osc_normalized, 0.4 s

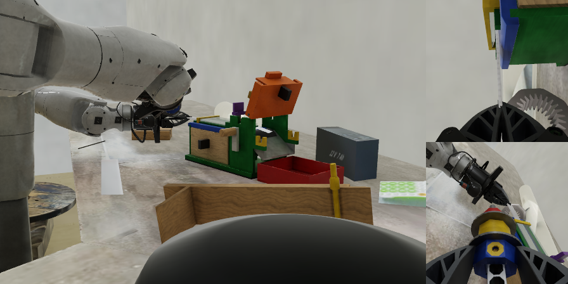R 343 -80 179, 33 89 -31, 80 -9 59, 36. L 476 198 106, 98 -20 -2, -2 4 -100, 3. Camera 49 -1060 294, 37 91 -19, 93 -37 0

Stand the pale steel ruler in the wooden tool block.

[0.000, 0.000, 0.000, 0.000, 0.000, 0.000, 0.50, 0.041, -0.145, 0.001, 0.000, 0.000, 0.000, 1.00]
